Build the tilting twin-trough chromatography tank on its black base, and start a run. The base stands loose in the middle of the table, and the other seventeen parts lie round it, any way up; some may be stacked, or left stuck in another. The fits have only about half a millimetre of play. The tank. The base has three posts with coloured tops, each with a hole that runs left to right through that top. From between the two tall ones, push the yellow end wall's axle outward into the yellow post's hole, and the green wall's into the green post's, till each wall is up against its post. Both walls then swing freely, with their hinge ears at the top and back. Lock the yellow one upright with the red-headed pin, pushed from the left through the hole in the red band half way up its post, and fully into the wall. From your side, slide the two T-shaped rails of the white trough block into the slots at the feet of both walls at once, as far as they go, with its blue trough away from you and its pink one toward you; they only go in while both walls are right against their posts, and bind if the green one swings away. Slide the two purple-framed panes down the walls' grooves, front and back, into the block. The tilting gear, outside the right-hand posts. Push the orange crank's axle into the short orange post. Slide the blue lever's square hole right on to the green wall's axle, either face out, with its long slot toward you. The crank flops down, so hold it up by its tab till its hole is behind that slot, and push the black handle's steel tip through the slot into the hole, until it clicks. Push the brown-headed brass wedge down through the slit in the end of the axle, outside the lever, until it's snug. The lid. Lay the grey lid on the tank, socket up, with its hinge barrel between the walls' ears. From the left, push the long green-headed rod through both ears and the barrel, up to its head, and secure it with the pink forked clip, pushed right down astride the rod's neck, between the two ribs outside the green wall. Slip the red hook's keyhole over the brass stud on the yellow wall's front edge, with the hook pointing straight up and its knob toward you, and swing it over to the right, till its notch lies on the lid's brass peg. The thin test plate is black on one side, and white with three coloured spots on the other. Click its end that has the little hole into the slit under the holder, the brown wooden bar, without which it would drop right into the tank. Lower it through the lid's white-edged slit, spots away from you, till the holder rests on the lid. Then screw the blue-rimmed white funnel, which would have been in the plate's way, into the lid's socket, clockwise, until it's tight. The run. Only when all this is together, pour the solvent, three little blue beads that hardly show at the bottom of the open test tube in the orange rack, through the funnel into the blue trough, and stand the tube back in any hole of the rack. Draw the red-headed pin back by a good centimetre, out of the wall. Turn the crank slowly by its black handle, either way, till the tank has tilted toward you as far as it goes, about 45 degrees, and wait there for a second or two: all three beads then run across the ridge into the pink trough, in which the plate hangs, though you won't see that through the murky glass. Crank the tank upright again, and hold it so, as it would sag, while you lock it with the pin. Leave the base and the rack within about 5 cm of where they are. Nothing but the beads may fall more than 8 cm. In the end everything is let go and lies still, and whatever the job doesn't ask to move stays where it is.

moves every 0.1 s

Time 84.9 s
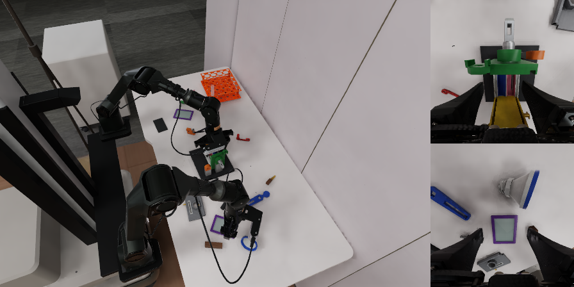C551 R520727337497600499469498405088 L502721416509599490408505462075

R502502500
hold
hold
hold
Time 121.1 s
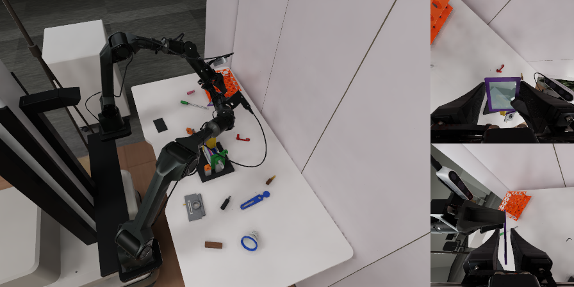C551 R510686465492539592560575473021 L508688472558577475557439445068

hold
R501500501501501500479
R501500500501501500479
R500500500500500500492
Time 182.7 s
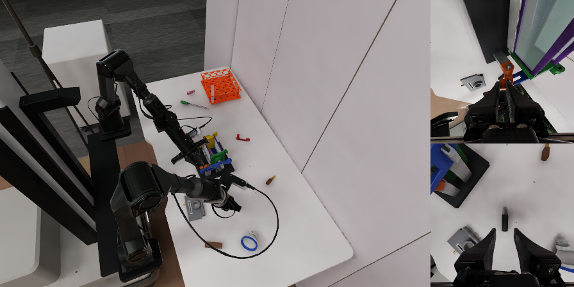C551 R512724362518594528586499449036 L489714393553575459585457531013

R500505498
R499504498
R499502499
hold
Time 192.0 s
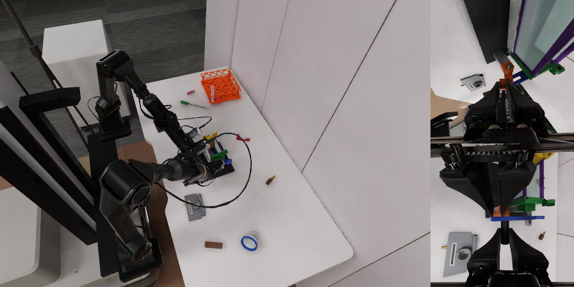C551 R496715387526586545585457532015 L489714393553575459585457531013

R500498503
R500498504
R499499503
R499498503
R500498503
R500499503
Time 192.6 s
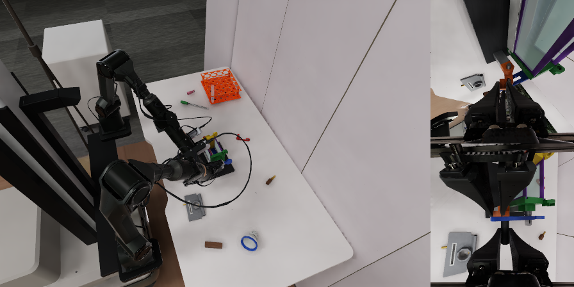C551 R496715387526586545584457532015 L489714393553575459585457531013

R500499503501500499514 L500500500500500500514
R500499503501500499509 L500500500500500500509
R500499502501500499506 L500500500500500500506
R501501497 L498502499
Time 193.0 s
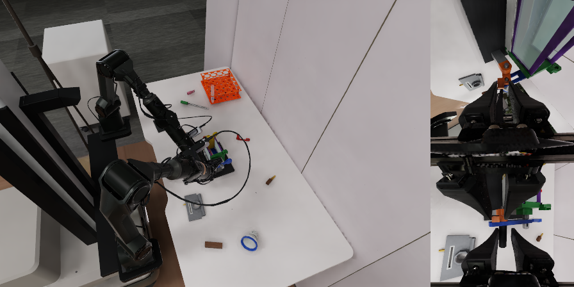C551 R495714389527584546583455532024 L489713393553574459584457532022

R500502496 L498503499
R500503495 L498503500
R500502496 L498503500
R495489489 L498502501504505499500
R492476481 L497500502508510496500
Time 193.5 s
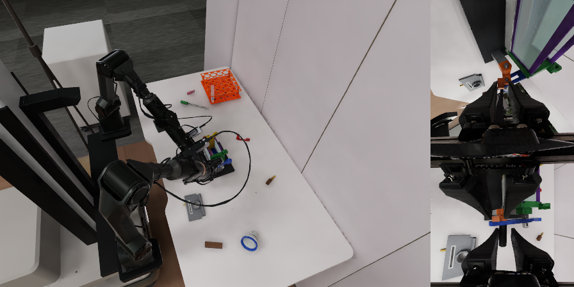C551 R495712388527584547584455531024 L489713393553574459585455529022

R492478483 L496499503509511495500
R495488489 L495497503508509496500
R497497494 L491493506499498502500
R498500495 L488489508492489507500
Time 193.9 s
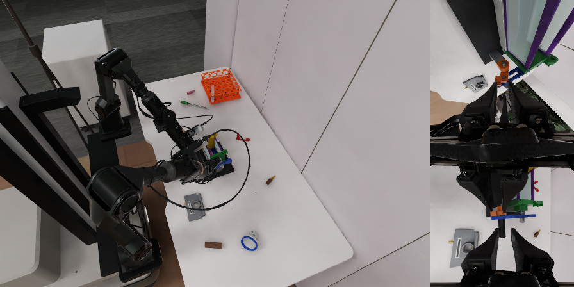C551 R494708386527584546584455532024 L488712394553574459584450519021

R498499496 L489492506491489507500
R498499496 L493497503495494505500
R498499497 L495501501499499502500
R499500498 L496502500
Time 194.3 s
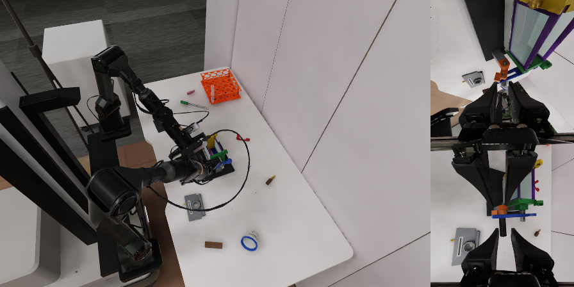C551 R494707385527585546584456532024 L487709395554574459584456532021

L496502500
L496502500
L497502500
L498501500
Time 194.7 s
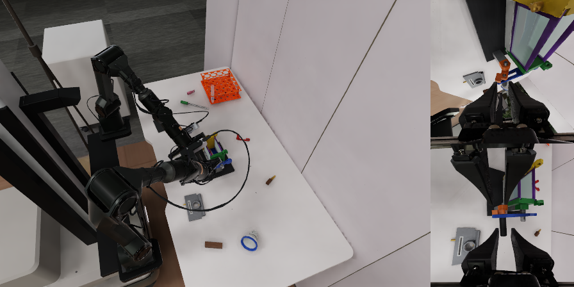C551 R493708385527585546584456532024 L486710395554574459584456532021

hold
hold
R519490508505509502510
R539480517510518503510
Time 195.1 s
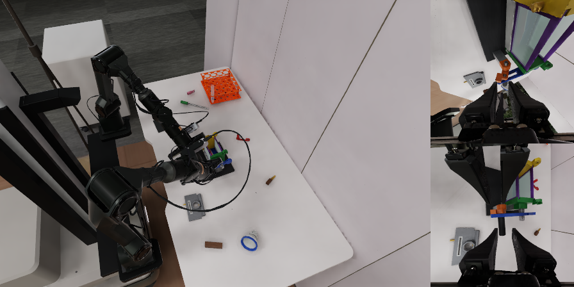C551 R496706385528584546585456528030 L486710395553574459584457531021

R560482522513528507505
R570491523513533511500
R574504517513535514500
R574511512513535515500
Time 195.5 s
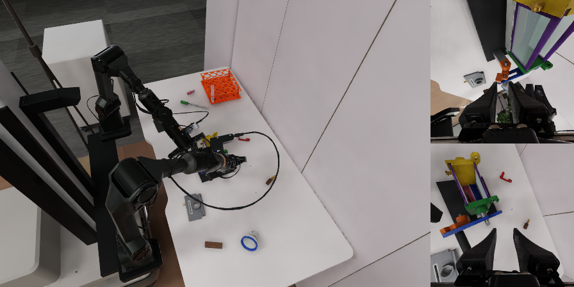C551 R520703391536581546593464490033 L486710395553574459584457531021

R573517506513535515500
R573521503514535515500
R570527498514534514500
R569531494513533514500
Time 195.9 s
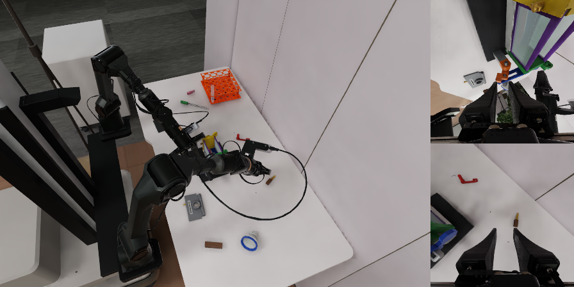C551 R544711391541581541585482451033 L486710395553574459584457531021

R554543490510529514500
R540552487507524515500
R520540492503514510500
R509521498502507505500
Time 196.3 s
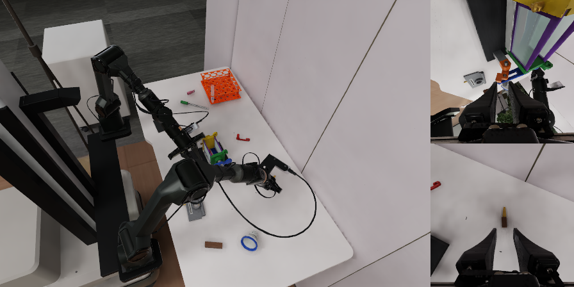C551 R557725385539585536572497430033 L486710395553574459584457531021

R504505502501503501500
R504498505
R504499504
R503499504
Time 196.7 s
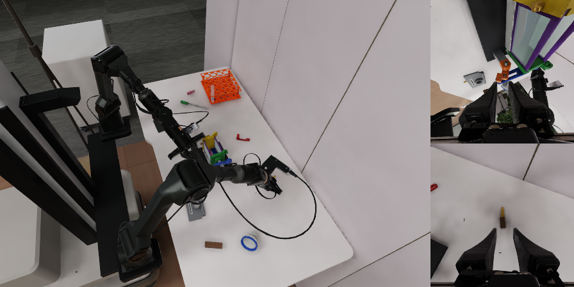C551 R557726385539585536570498428033 L486710395553574459584457531021

R501501504
R500501503
R500501502
hold
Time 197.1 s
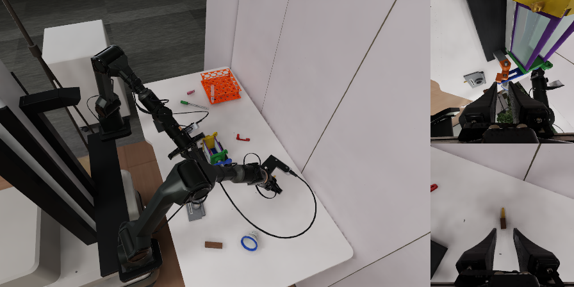C551 R558726386539585536570498429033 L486710395553574459584457531021

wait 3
R503506505
R505511508
R506514510500499500500
R506512509
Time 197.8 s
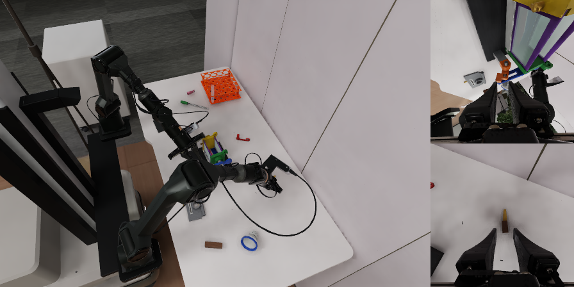C551 R559729388538585536571498430033 L486710395553574459584457531021

R506509507
R504505504
R504504503
R505504504
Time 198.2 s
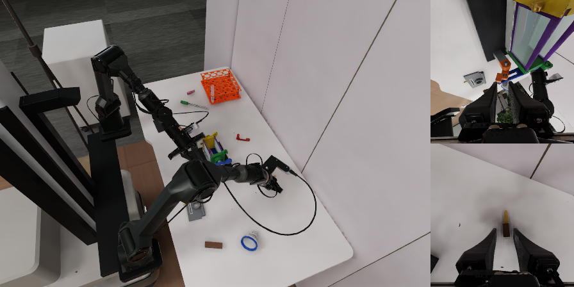C551 R560732389538585536571498430033 L486710395553574459584457531021

R506505504
R505506505
R504504503
R503502502
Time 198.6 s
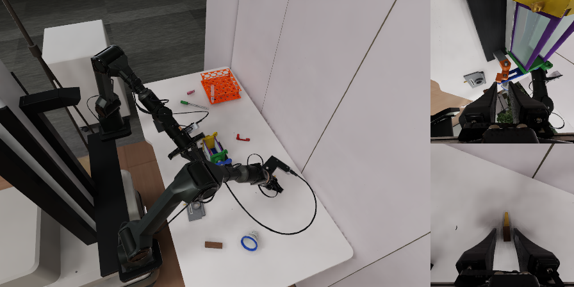C551 R561734391538585536572498430033 L486710395553574459584457531021

R503500501
R503498501
R502498500
R502498500
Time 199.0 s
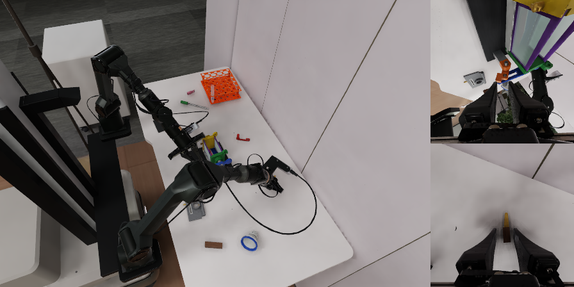C551 R561734391538585536571498430033 L486710395553574459584457531021

R502499500
hold
R501499500501500499467
R500499500501500499467
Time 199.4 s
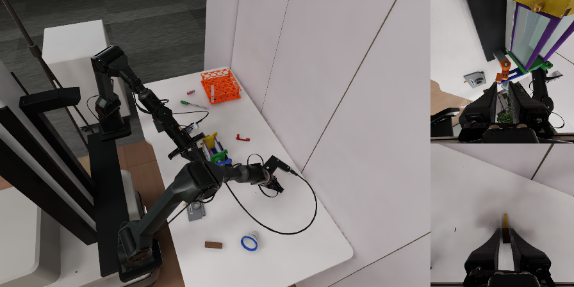C551 R561734391539584537571497430016 L486710395553574459584457531021

R500500499500500500481
R499501499500500501488
R498501499500500501488
R498501499500500501488
R499501499
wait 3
L507474497497502494500
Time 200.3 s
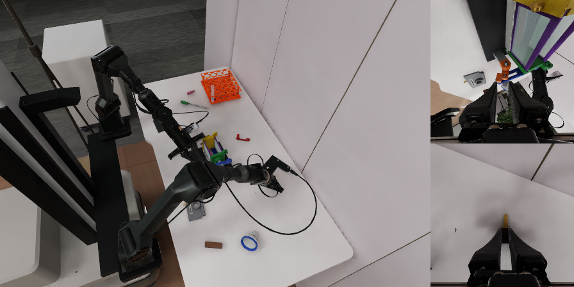C551 R561734391539584537571498430013 L486709395554574459584456531021

L514447495494504488500
L520426493492506483500
L523417492492507480500
R499488500 L519416494494508479500
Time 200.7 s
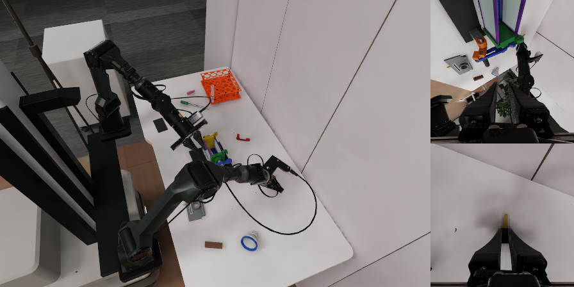C551 R561734391539584537571498430013 L492688394563560450578445531021

R499477501 L516416497495509479500
R504455504502500495490 L512416501497510478500
R512436506504500490490 L510416503499511478500
R516422509506498485490 L508418510504515476500
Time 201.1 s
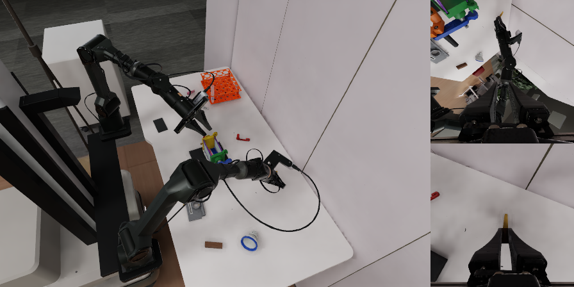C551 R562722391542582538571497430013 L496661395569542441566429526021

R515416512506497483490 L508421515510518474500
R500418514500489480490 L515464522518522482500
R486422516493482477490 L521506526523523490500
R469437516483473475490 L522549526522520502500
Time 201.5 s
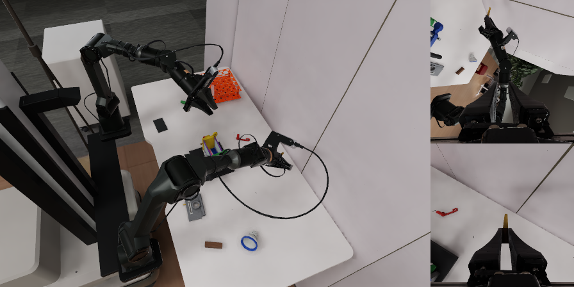C551 R563699395552574544575485436013 L501646401564538433553415503021

R459452514475469475490 L521575523519517511500
R455468509470467476490 L515583520514513515500
R455477506468467476490 L509582517510510517500
R458481502468468475490 L505580515507509517500
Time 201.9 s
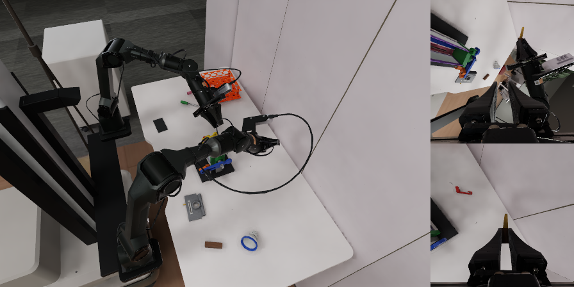C551 R548686400555572542584451475013 L505672409545559433564426479021

R460483500468468475490 L503580514506508518500
R463484498468469475490 L502553508504505512500
R465484497469469475490 L501527504502503506500
R467485496469469474490 L502507501
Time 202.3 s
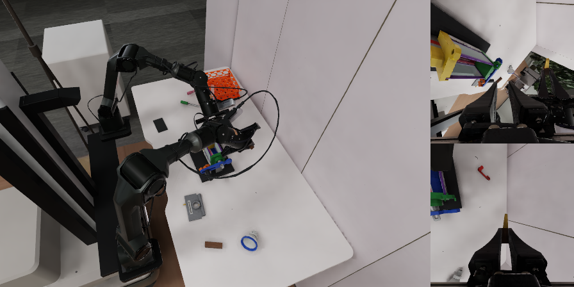C551 R532683399559572537565430531013 L506692413531568434573439471021

R469485495469469474490 L503500499
R471485495469470473490 L503500498
R473485495469470472490 L503500498
R475486496469471472490 L502501499
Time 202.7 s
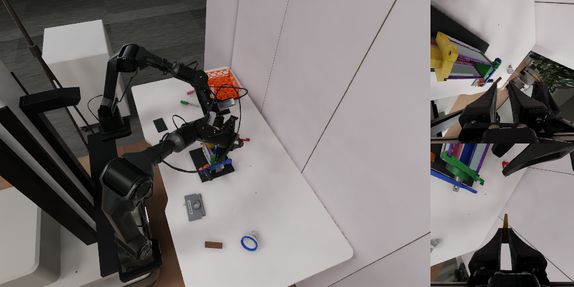C551 R523680397566567534532434567013 L506692413532568434573438471021

R476486497469471472490 L501502499
R477489499469471472490
R477492500469471472490
R478509502467472475490
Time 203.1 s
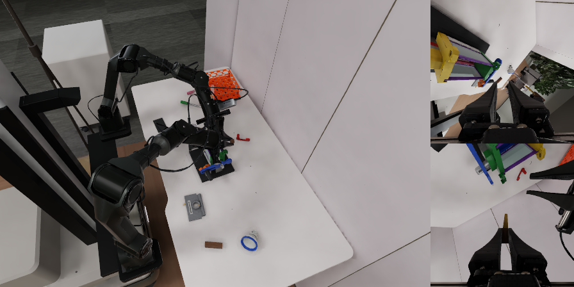C551 R513680396573558536484463592013 L506693413531568434573438471021

R479523503466473478490
R484545501469481488490
R489562499472488496490
R492558499481494501490
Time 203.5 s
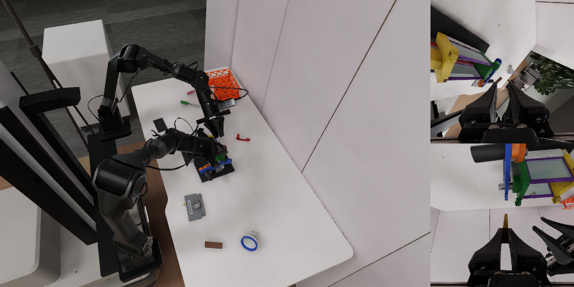C551 R508691395573560533463494593013 L506692413531568434573438471021

R493545500488497501490
R496524502495498500490
R497510503
R499504502
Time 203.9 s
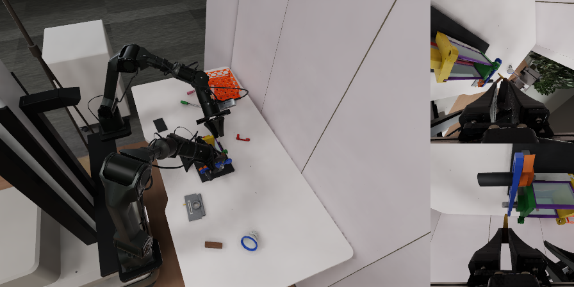C551 R507702394571564529461502592013 L506692413531568434573438471021

R499502502
R498503502
R498503502
R498503501
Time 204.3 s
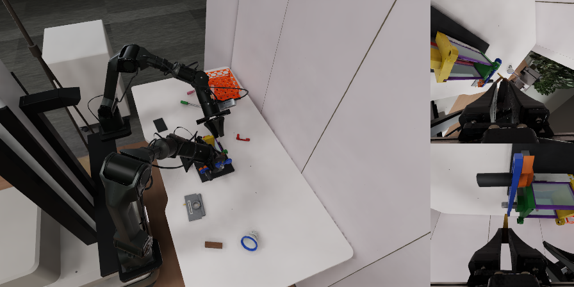C551 R506702394571564529460503592013 L506692413531568434573438471021

R499501501
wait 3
R500502500
R501503499
R501504499
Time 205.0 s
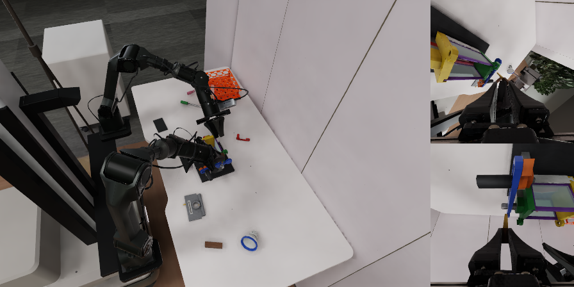C551 R506703394571564529460503592013 L506692413531568434573438471021

R501505499
R501506499
R501506500
R500504500
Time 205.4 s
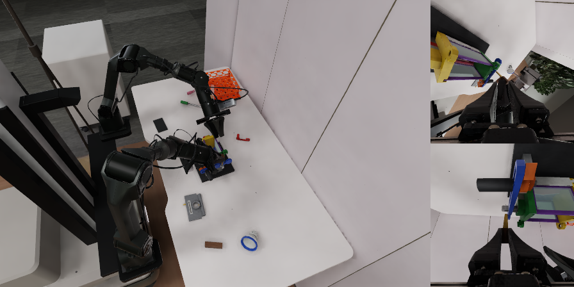C551 R506705394572564529460504592013 L506692413531568434573438471021

R500503500
hold
hold
hold
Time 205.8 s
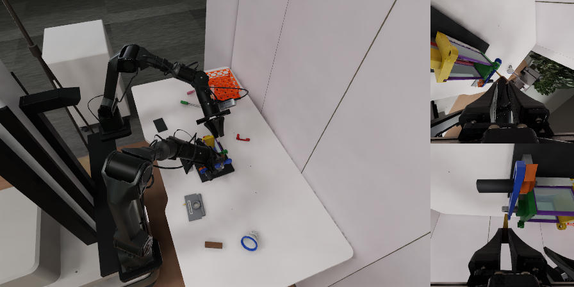C551 R506705394572564529460503592013 L506692413531568434573438471021

hold
hold
hold
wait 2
R500503501
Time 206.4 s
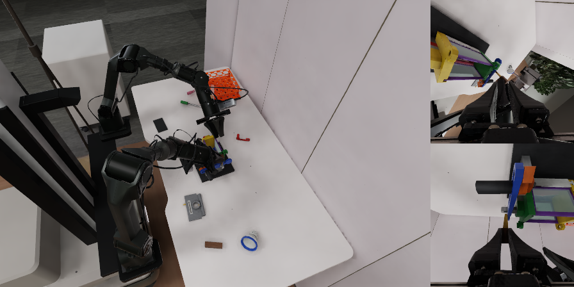C551 R506705394571564529460503591013 L506692413531568434573438471021

R500506501
R500508501
R500509501
R499509500
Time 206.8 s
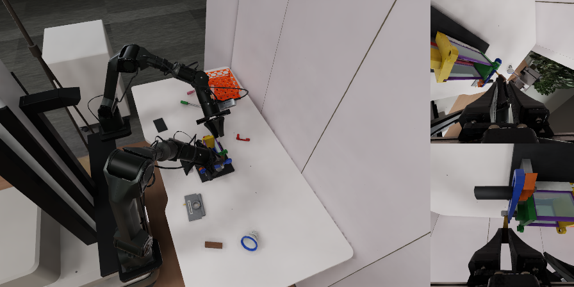C551 R506707394571564529460503591013 L506692413531568434573438471021

R499509501
R499509501
R500509501501500499490
R500509501
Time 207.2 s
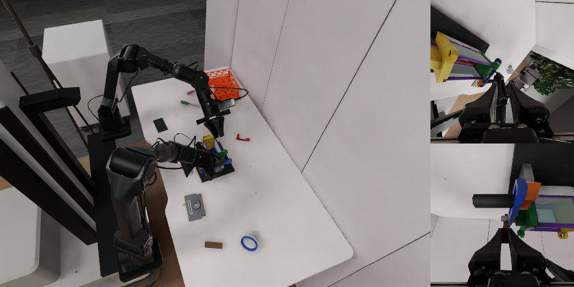C551 R506711394571564529460503592013 L506692413531568434573438471021

R500509501
R500508500
R500506500
R500506500
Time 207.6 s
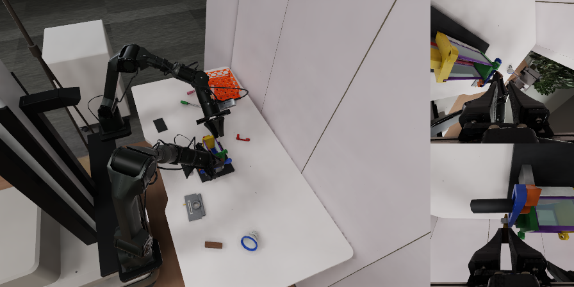C551 R506712394572563530460501592013 L506692413531568434573438471021

R500500500500500500490
hold
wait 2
R500501500500500500514
R500501500500500500509
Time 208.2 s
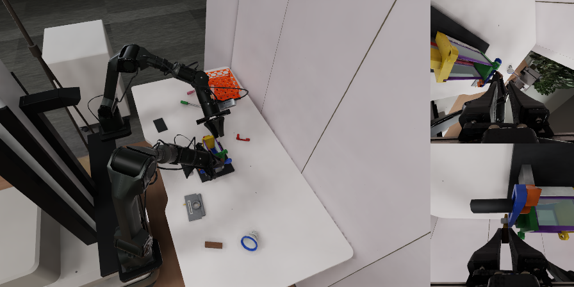C551 R506712394572563530460501592014 L506692413531568434573438471021

R500501500500500500506
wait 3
R496495498
R491491496
R484485493
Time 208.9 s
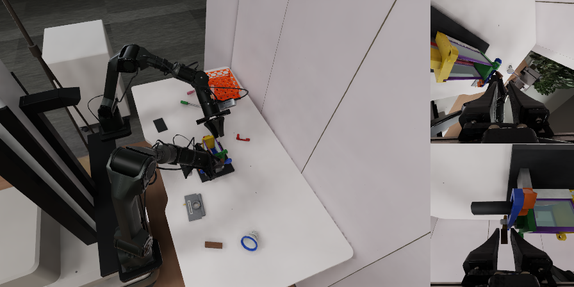C551 R504712394571563531460501592022 L506692413531568434573438471021

R480479491
R487482492
R494488494
R499493496
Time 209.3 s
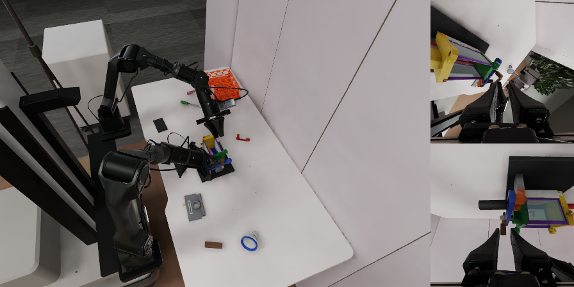C551 R500708393571563531460501592022 L506692413531568434573438471021

R500494497
R500494498
R500494498
R500495499
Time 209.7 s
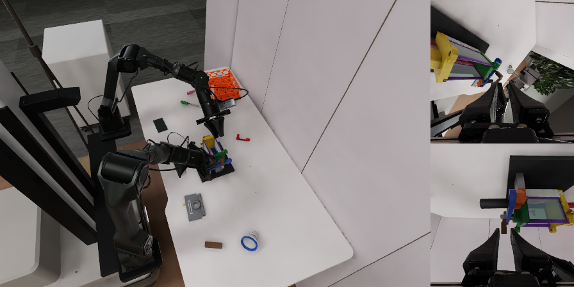C551 R500707392572563530460501592022 L506692413531568434573438471021

R500497499
hold
hold
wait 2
R511499491507513505500
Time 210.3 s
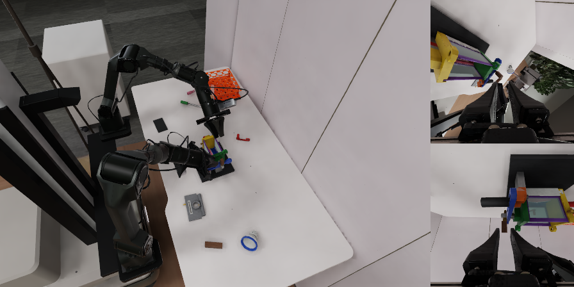C551 R500707392572563530461501592022 L506692413531568434573438471021

R521498482515526510500
R528497476522537513500
R530495474525541514500
R527496474526542514500
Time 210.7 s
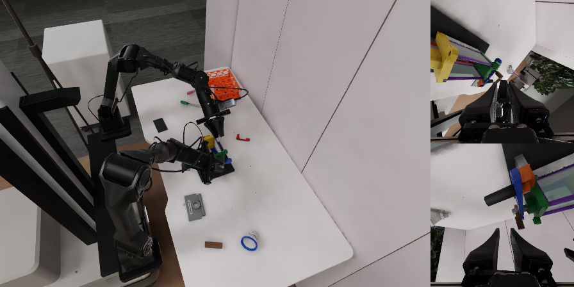C551 R506706387572567518492482598022 L506692413531568434573438471021

R525496475527542514500
R522496476528542513500
R520496477528542512500
R519496479528542512500
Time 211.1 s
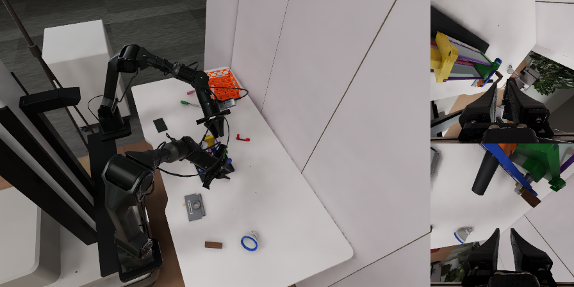C551 R515705379566575504544456578022 L506692413531568434573438471021

R518495481528542511500
R517494483528542511500
R516493485529542510500
R515492487529542510500
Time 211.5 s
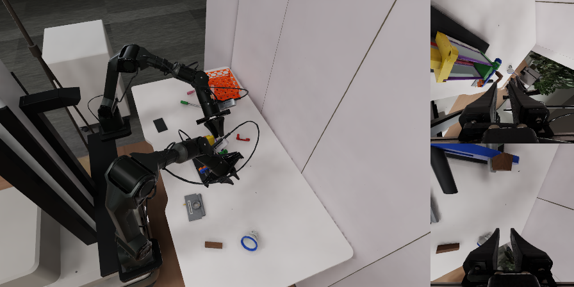C551 R520703373557582498578448535022 L506692413531568434573438471021

R515491488529542509500
R515489490530542509500
R515488491530541509500
R516486493531541509500 L493481485505505495530
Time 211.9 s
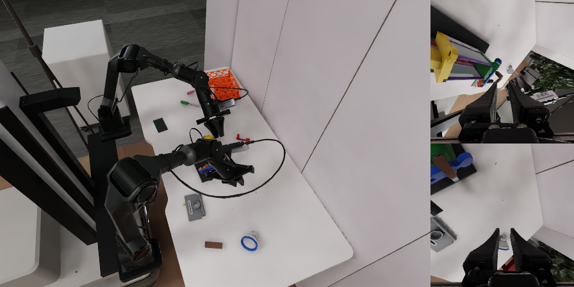C551 R525700368546589500587455481022 L506692413531568434573438470028

R517484495531541508500 L487461470511510491530
R519481496531541508500 L477456452520516488517
R520479497531541508500 L470458444526518487500
R521476498531540508500 L466483440534517489500
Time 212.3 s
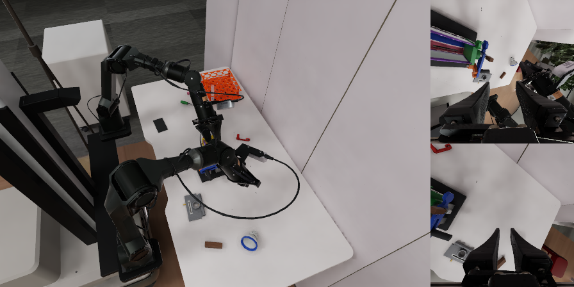C551 R531695365539592509571477433022 L499681395528578444557439445051

R522474498532540508500 L467504440539514489500
R517480499523527505500 L473526446539510489500
R511487500513515502500 L481543451538506489500
R507493500505506499500 L485557459535504489500
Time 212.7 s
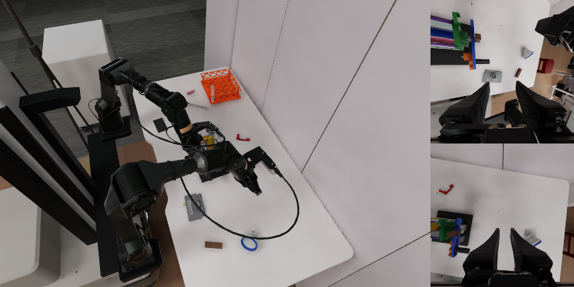C551 R535690364536592518550498414022 L488689374531592475540463416051

R506495500502503498500 L487561464532504488500
R506494500502502498500 L487563469529505487500
R507494500502502498500 L486562471527505487500
R506495500502501498500 L485565479524505488500
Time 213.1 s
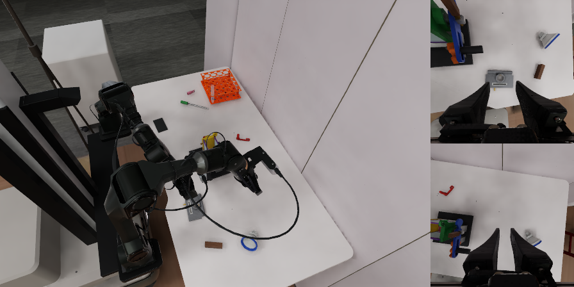C551 R535690364536591519549498413022 L481712362541591502529489405051

R505496500 L484566486522506490500
R503498500 L492544495515503493500
R503498501 L499521501508501496500
R502499501 L505502502502499497500
